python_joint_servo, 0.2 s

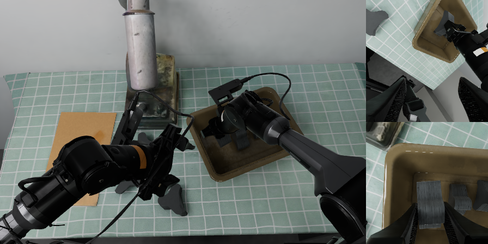R joints 33 101 -74 -4 51 12, 338 -86 131, 24 12 -96, 44 -90 0, 32. L joints -48 71 -72 -10 58 -104, 182 25 305, 27 -51 -82, 74 -43 51, 68. Camera -7 6 853, 45 2 -89, -2 -100 -3
right.servo_j([0.577, 1.757, -1.297, -0.063, 0.891, 0.203])
right.gripper.move(0.032)
left.servo_j([-0.833, 1.244, -1.250, -0.171, 1.017, -1.807])
left.gripper.move(0.068)

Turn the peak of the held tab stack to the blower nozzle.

right.servo_j([0.573, 1.740, -1.312, -0.055, 0.905, 0.197])
right.gripper.move(0.028)
